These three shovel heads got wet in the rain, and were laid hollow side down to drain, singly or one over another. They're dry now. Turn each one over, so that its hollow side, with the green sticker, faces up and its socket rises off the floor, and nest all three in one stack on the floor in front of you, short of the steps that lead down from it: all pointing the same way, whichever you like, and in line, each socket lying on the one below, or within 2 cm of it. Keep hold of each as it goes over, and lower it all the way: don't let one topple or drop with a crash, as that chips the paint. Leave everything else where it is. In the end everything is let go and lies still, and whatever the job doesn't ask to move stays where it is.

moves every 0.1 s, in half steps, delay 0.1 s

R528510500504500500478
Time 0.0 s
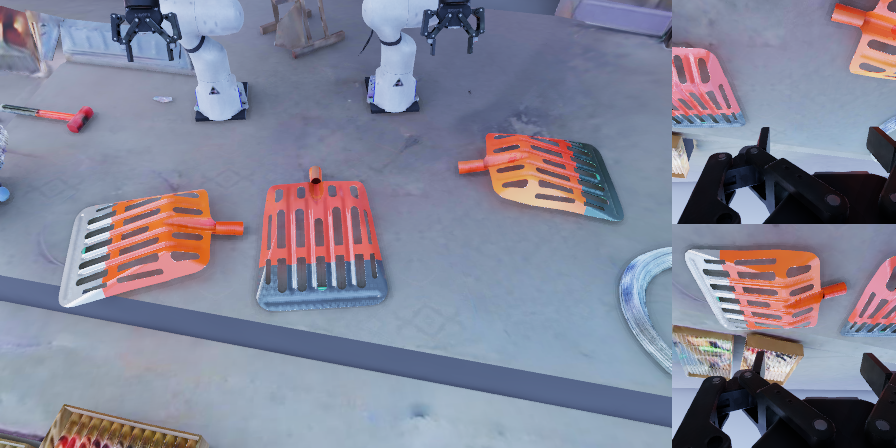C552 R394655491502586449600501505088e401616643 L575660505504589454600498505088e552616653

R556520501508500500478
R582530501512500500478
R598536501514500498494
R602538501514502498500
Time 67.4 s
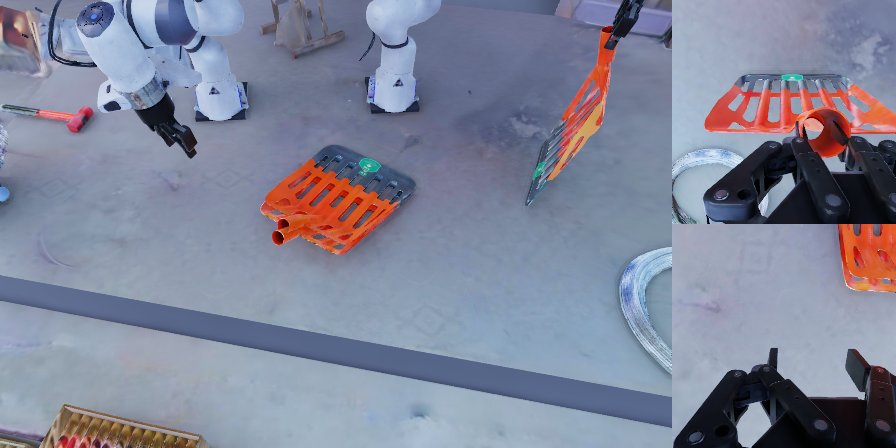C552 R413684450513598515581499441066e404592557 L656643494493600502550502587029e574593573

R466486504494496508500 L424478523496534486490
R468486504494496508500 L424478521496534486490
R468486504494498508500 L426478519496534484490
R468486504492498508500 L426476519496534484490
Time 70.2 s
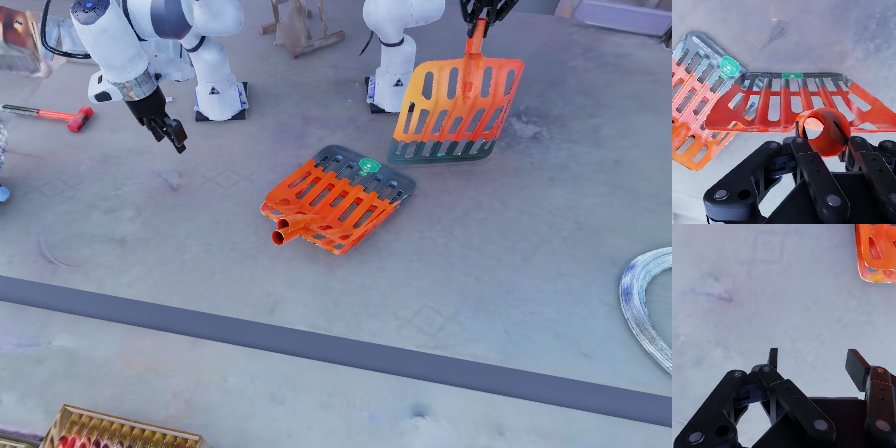C552 R407682451509599512582500442066e403591561 L586643504497600504599503510029e550591613

L510468494490498492490
L510468492490498492490
L512468492490498492490
L512468492490498492490
R502498496 L512470492492498492490
R502496496 L512476492494498492490
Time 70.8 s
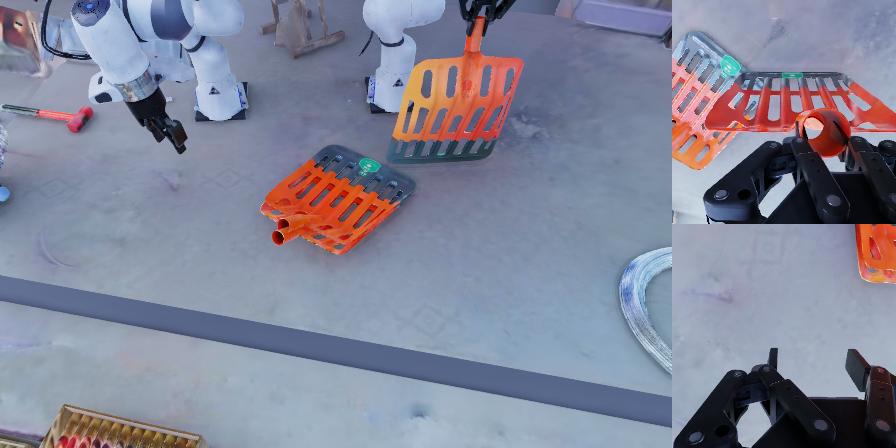C552 R407683451509599513582500442066e403591561 L585641504497600502600503509029e550592614

R502496498 L512484492496498494490
R500498498 L512494494
L510502494
L506504496
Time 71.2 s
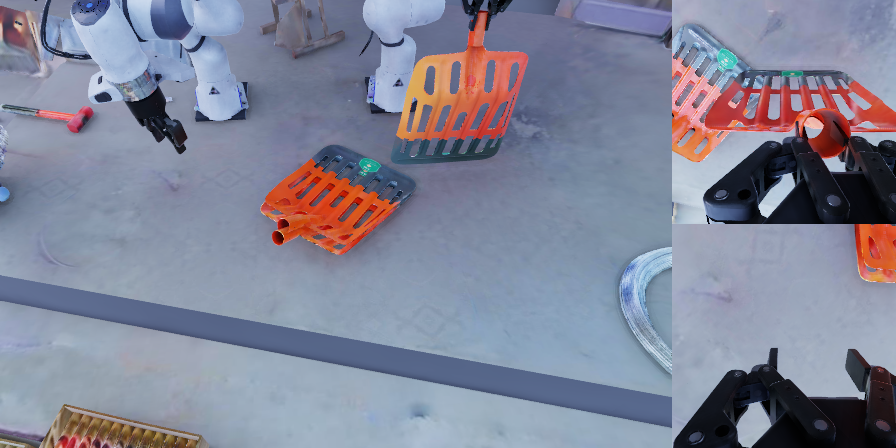C552 R408682451509599512582500442066e403591561 L586639503500600499600500509029e549592615

L504504496
L502504496
L500504496
L500504496
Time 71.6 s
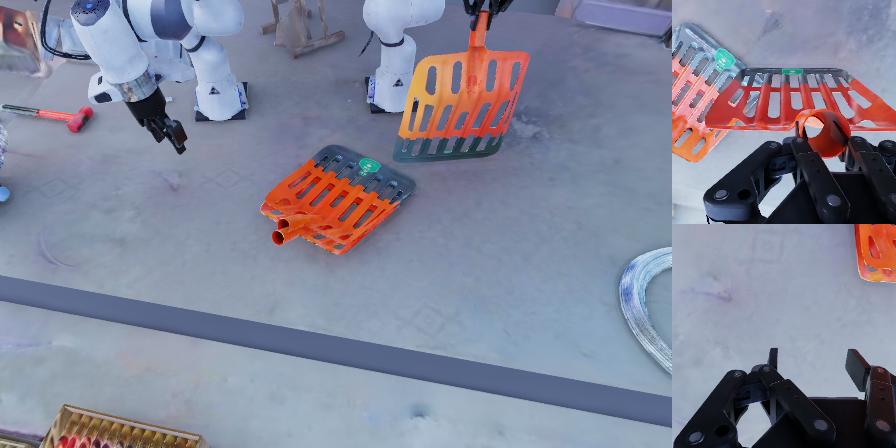C552 R408682451509599512582500442066e403591560 L587639503500600499600500510029e549592615

L500504496
hold
hold
hold
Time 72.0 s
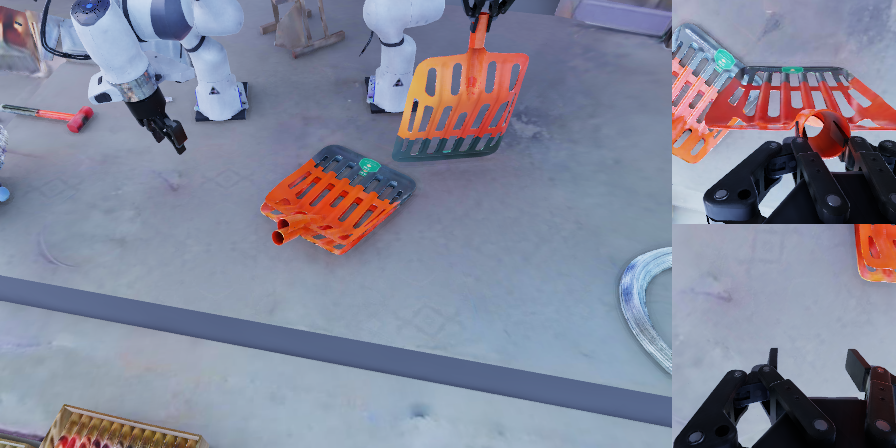C552 R408682451509599512582500442066e403591560 L587639503500600500599500510029e549592614

hold
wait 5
L468502504502510500490
L440502507502522500490
L414504509502532500490
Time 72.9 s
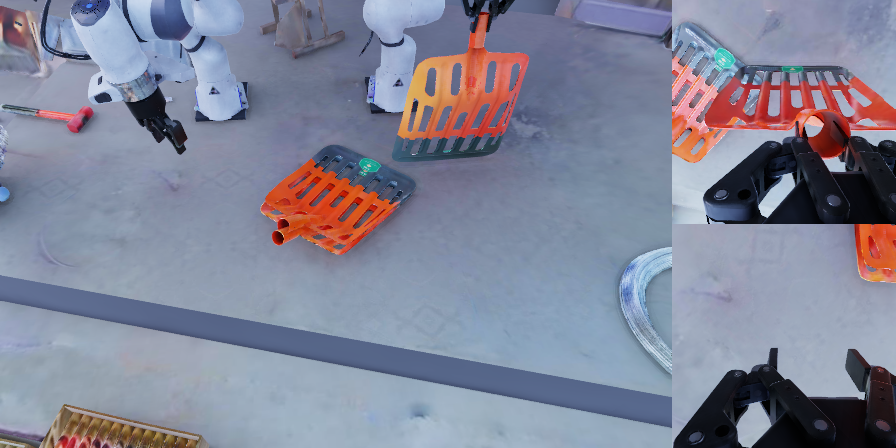C552 R408682451509599512582500442066e403591560 L585639502501600500600499508029e549592615

L398506517500538502490
L394506525500542504490
L398506531498542504490
L398506535498542506490
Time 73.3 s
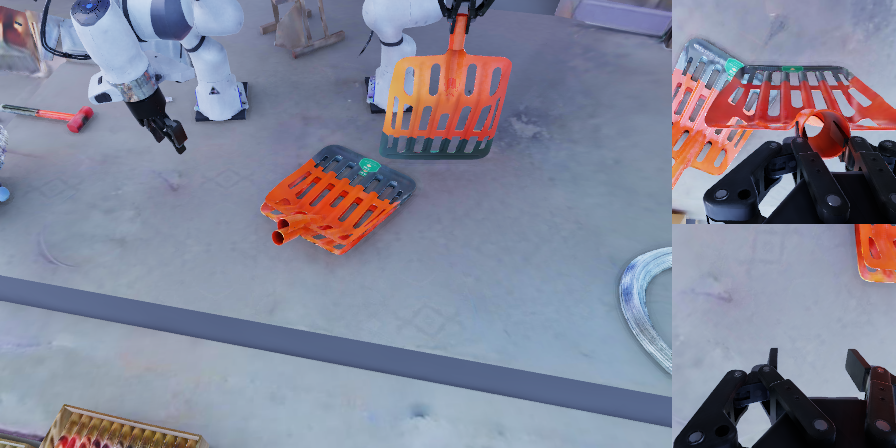C552 R408682451509599513582500442066e403591560 L569639501503600501599497488029e550592617

L398508535498542508490
L400508533500542508490
L400510533500542508490
L400510531500542508490
